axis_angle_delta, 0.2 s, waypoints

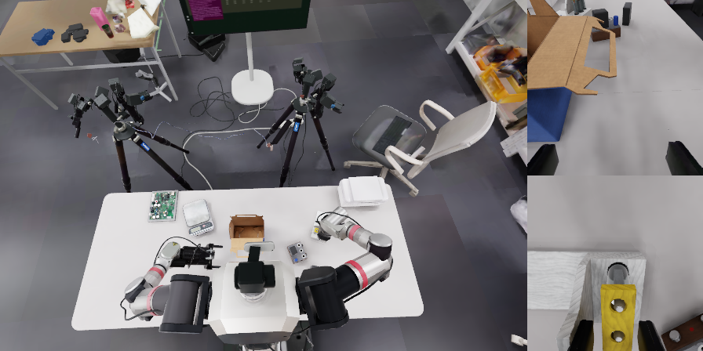R 287 -353 92, 0 0 -100, -93 36 0, 33. L 178 198 106, -3 -88 -47, -100 3 0, 87. Camera 8 -41 1442, 42 -1 -91, -4 -100 -1

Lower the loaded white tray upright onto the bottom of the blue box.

right position: -0.1 0.0 0.0; rotation: 0.04 0.16 -0.99 0.4; gripper: 3.2
left position: 0.0 0.0 0.1; rotation: 0.15 -0.92 -0.36 0.4; gripper: 8.7
